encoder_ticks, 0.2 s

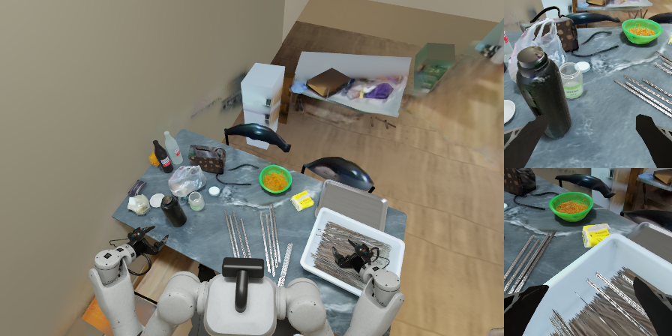R joints -131 -64 167 -129 15 49 82, 255 -403 275, 75 32 -58, 37 -93 -3, 82. L joints 132 -61 -164 -129 -19 49 -80, 266 385 290, 73 -36 -58, -45 -89 -1, 82. Camera -113 -37 1370, 56 3 -83, 5 -100 0
561,1317,3943,584,2218,2600,2985,82,3551,1353,177,577,1828,2600,1141,82

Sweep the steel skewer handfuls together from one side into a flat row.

561,1317,3943,584,2218,2600,2985,82,3527,1434,215,581,1783,2597,1168,82
